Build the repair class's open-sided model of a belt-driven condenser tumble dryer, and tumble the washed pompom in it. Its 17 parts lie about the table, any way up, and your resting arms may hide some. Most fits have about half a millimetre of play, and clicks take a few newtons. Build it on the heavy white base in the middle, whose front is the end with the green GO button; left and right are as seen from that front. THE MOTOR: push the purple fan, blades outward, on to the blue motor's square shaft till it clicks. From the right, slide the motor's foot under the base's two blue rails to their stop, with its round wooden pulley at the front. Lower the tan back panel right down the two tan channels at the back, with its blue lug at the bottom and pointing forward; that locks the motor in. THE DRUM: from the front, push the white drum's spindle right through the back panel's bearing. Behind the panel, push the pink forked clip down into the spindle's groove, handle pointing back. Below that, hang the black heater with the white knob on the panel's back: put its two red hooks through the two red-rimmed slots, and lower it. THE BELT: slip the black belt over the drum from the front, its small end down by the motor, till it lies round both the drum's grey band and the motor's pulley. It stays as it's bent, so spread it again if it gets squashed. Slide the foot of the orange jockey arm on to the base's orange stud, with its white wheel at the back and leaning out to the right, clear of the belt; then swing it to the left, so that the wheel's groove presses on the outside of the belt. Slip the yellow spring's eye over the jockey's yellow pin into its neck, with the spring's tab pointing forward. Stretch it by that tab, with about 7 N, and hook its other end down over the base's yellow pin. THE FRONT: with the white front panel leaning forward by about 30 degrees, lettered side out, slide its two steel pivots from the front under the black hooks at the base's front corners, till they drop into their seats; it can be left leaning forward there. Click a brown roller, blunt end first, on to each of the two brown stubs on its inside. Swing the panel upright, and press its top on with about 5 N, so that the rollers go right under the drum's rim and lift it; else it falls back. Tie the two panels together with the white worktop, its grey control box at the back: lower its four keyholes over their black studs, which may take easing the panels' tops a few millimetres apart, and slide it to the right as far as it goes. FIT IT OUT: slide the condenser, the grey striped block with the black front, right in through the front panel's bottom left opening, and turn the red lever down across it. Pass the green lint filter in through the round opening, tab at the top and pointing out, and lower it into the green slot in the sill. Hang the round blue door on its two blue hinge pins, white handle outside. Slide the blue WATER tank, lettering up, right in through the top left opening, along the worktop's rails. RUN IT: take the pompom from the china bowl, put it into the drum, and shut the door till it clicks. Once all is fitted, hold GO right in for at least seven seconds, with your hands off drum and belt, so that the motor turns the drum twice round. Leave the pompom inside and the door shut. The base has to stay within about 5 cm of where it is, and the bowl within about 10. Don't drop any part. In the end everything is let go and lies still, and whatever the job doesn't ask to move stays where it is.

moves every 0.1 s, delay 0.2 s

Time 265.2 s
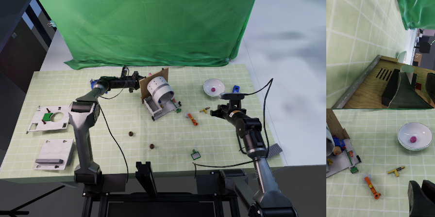C561 R564686352491572569600506507009 L475713408586537534533407518027

R526523500486507497500 L494475490506503501500
R524523498487507498505 L497471489507504502500
R524524497486507499505 L499469487507504502500
R526523495486508499500 L500464486508504503500
R527523493485508499505 L501462483509505504500
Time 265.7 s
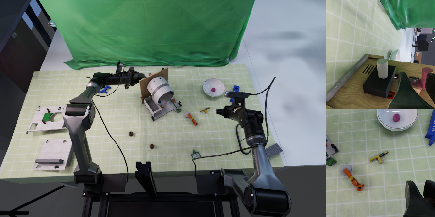C561 R574695352500583556600504494017 L472700406586536537535407508027

R527524491485508500505 L502463481509505504500
R527524491485508500500 L503463480509505505500
R526523489485508501500 L504465478509505506500
R525522487485508502500 L505467475508505507500
R524522486485508502500 L505468473508506507500
